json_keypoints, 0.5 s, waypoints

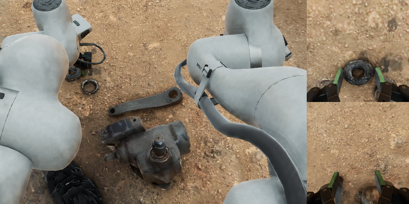R 619 -174 176, 5 -7 -100, -88 -47 -1, 72. L 676 302 11, 4 1 -100, 17 -99 0, 65. Camera 52 -56 1105, 46 8 -89, 17 -99 0
{"right": {"points": [612.8, -165.5, 296.0, 659.4, -152.2, 177.0, 578.4, -195.2, 175.8]}, "left": {"points": [671.3, 300.1, 131.3, 683.4, 259.7, 11.3, 669.4, 343.3, 11.7]}}

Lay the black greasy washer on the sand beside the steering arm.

{"right": {"points": [586.9, -202.8, 320.4, 626.0, -179.7, 200.2, 546.5, -225.7, 200.5]}, "left": {"points": [673.5, 300.5, 127.5, 681.9, 283.0, 7.5, 675.2, 320.9, 7.7]}}
